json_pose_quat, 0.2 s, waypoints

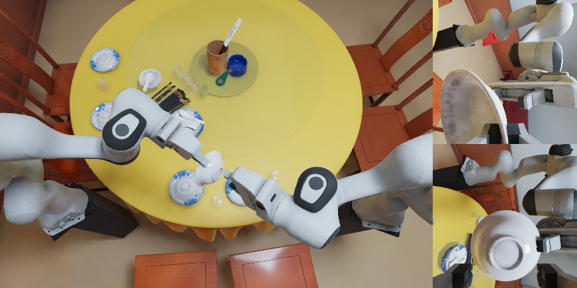R -24 -34 521, 54 78 -31, 18 26 95, 57. L 22 39 546, -55 -78 -32, -26 -20 94, 4. Camera -225 -5 1264, 39 2 -92, 1 -100 -1
{"right": {"position": [-0.024, -0.034, 0.521], "rotation": [0.177, 0.242, 0.773, 0.560], "gripper": 0.057}, "left": {"position": [0.022, 0.039, 0.546], "rotation": [0.566, 0.760, -0.284, -0.147], "gripper": 0.004}}

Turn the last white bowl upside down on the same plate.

{"right": {"position": [-0.021, -0.028, 0.520], "rotation": [0.180, 0.244, 0.774, 0.556], "gripper": 0.059}, "left": {"rotation": [0.566, 0.760, -0.284, -0.148], "gripper": 0.000}}
